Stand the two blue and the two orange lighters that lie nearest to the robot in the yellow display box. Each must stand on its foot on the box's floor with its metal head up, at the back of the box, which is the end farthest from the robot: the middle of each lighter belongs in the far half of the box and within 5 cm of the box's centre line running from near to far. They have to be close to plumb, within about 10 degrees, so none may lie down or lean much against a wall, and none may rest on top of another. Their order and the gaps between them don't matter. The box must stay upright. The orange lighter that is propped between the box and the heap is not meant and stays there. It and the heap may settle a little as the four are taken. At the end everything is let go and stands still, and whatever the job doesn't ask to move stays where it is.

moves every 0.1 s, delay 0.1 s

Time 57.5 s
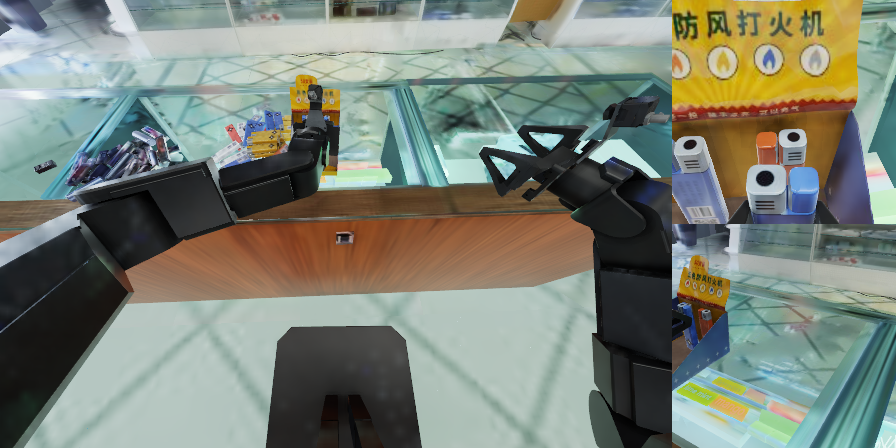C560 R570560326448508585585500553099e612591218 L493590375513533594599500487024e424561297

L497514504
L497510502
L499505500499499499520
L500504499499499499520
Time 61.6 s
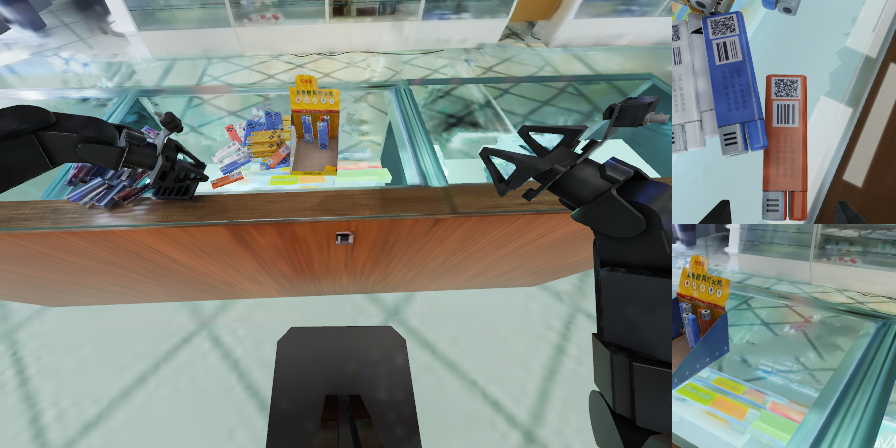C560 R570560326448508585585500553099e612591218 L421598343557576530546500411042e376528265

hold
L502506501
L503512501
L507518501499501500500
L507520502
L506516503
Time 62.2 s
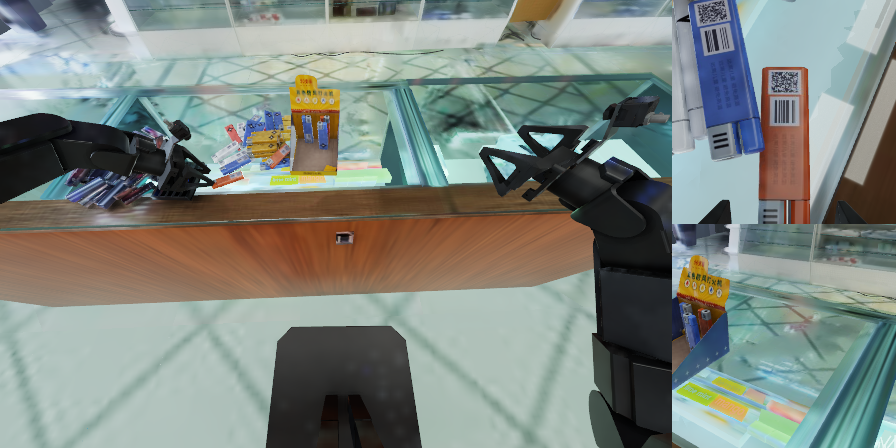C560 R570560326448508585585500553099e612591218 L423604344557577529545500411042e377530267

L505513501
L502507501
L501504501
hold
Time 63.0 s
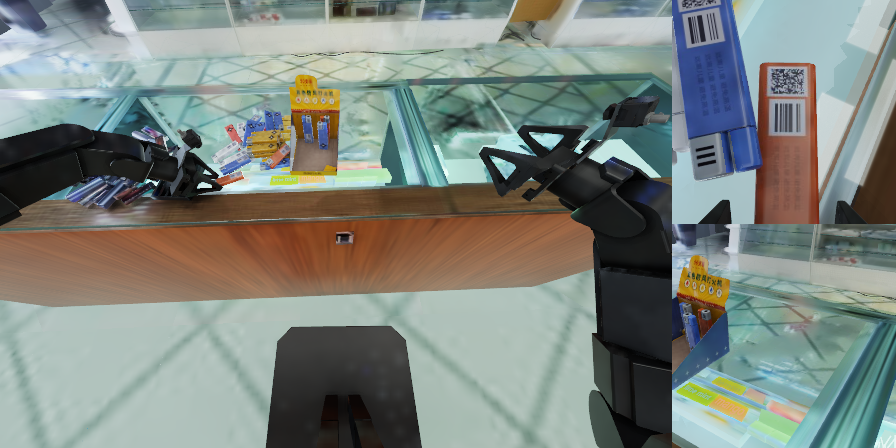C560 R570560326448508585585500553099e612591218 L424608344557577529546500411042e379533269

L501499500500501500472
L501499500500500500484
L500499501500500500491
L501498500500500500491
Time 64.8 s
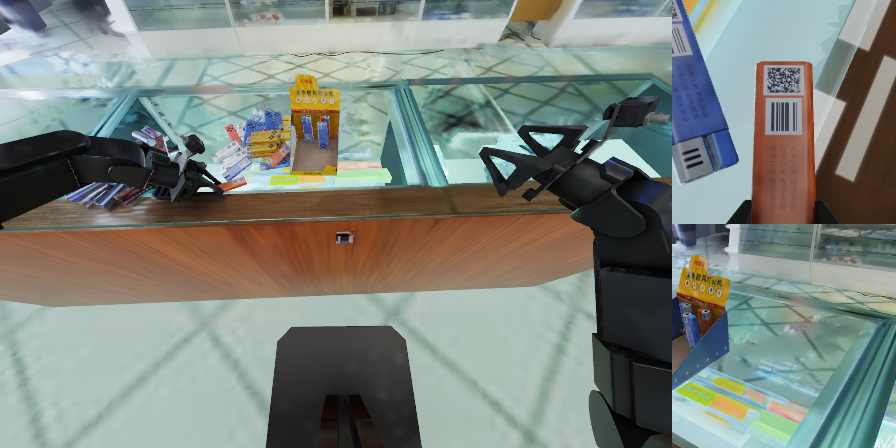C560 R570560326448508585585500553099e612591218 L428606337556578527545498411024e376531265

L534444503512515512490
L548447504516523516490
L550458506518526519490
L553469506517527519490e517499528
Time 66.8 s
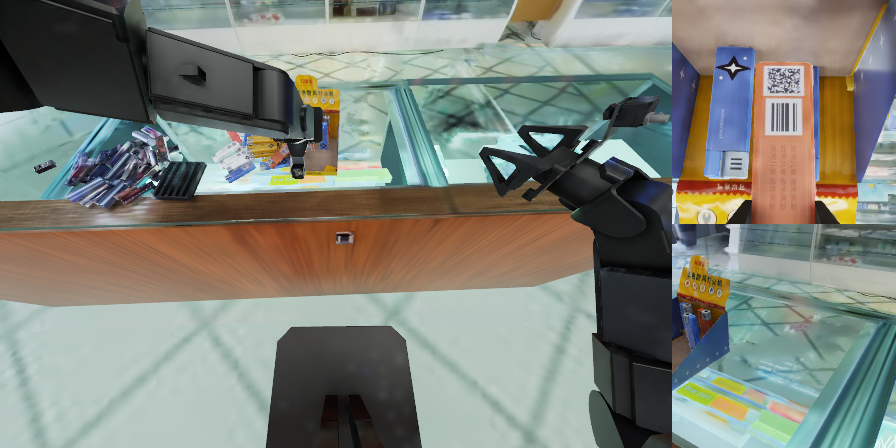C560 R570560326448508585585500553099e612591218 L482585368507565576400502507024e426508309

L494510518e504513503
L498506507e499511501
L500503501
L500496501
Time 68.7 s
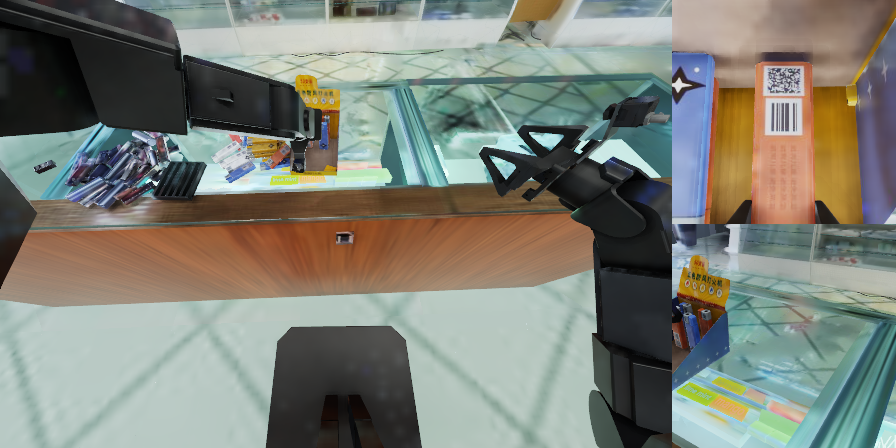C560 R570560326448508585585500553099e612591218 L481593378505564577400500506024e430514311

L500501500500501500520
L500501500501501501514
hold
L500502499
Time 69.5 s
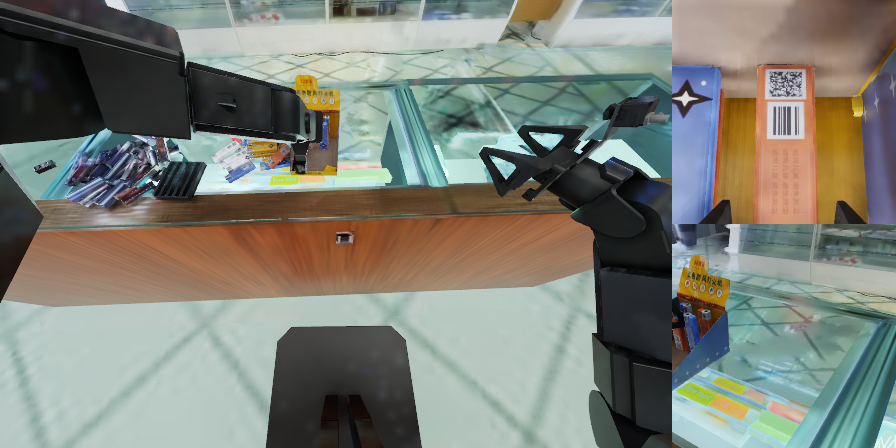C560 R570560326448508585585500553099e612591218 L481593378505564577400500507041e429516310

L500491489
L500486485
L501480478
L502472475
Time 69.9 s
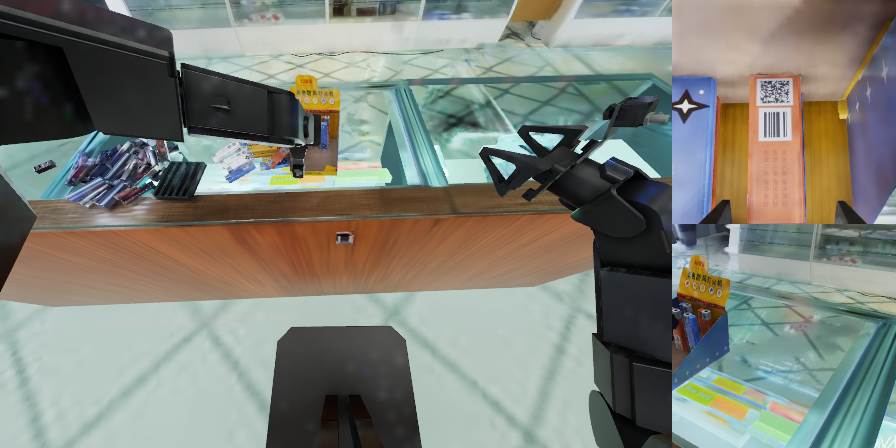C560 R570560326448508585585500553099e612591218 L480592374503564576400498506041e427515310

L504462465
L504457457
L507463463500503497500
L508473474500503497500
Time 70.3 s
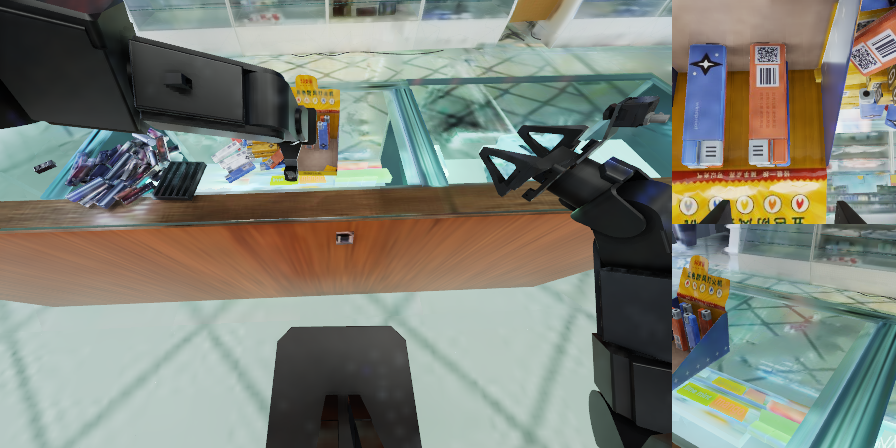C560 R570560326448508585585500553099e612591218 L479581361502564577400498505041e420510307

L504486486
L502491494
L500493499
L500493499
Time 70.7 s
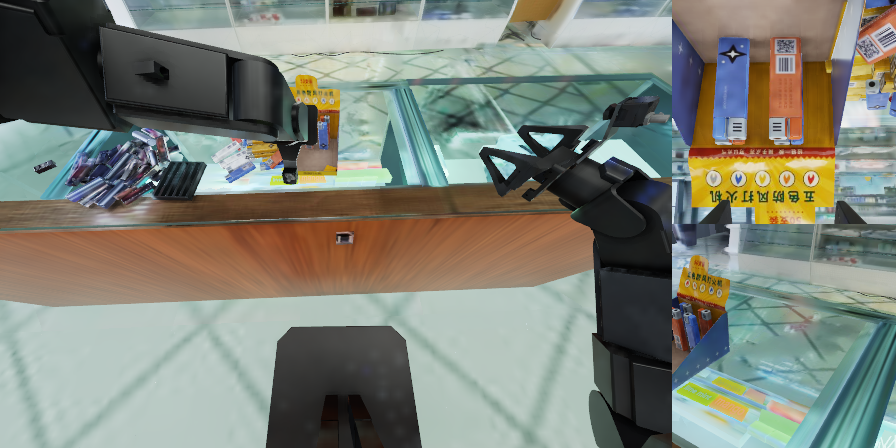C560 R570560326448508585585500553099e612591218 L480577356505565576400500506041e418509306

L500493499
L500493499
L500495500
L500497499
hold
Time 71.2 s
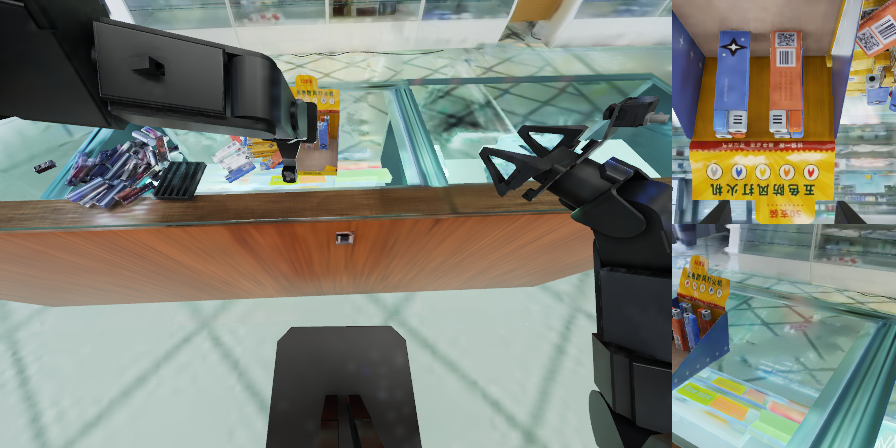C560 R570560326448508585585500553099e612591218 L480576356505564576400500507041e418508305

hold
hold
hold
hold
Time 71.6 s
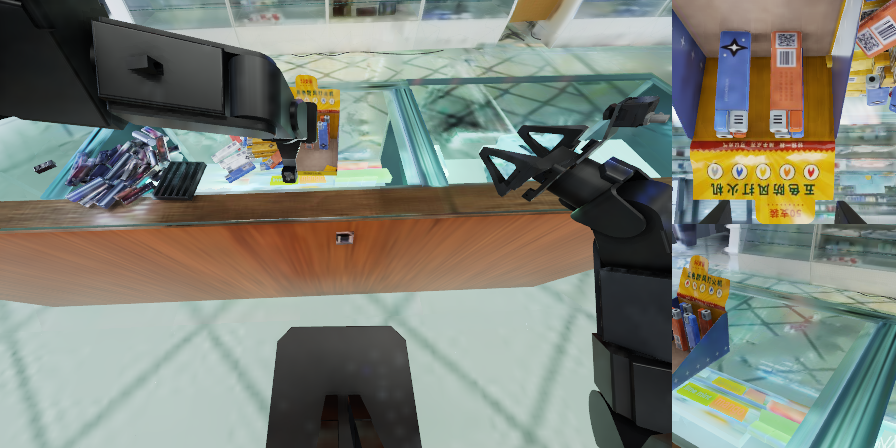C560 R570560326448508585585500553099e612591218 L480576356505564576400500507041e418508305

hold
hold
hold
hold
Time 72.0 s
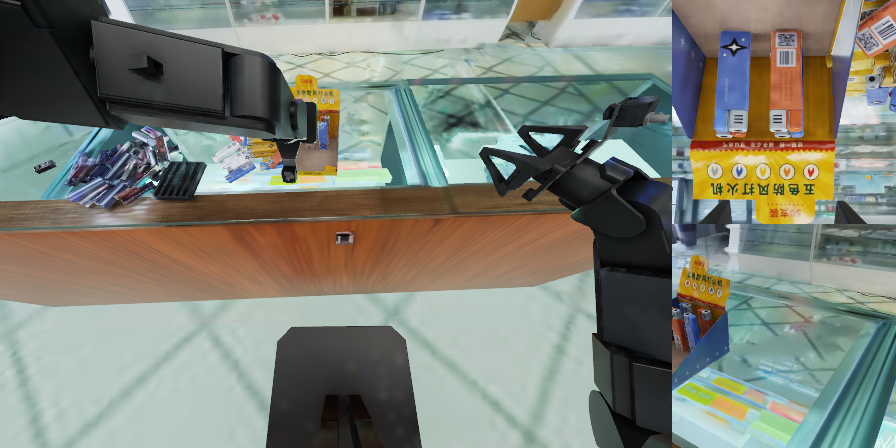C560 R570560326448508585585500553099e612591218 L480576356505564576400500507041e418508305

hold
hold
hold
hold
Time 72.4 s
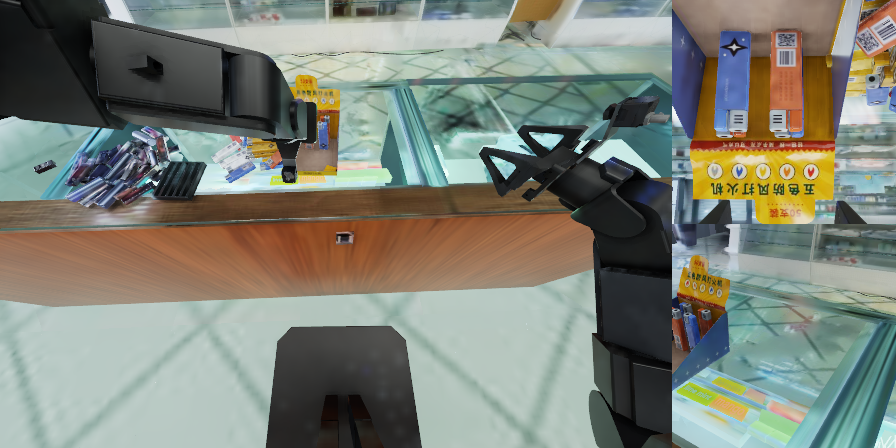C560 R570560326448508585585500553099e612591218 L480576356505564576400500507041e418508305

done
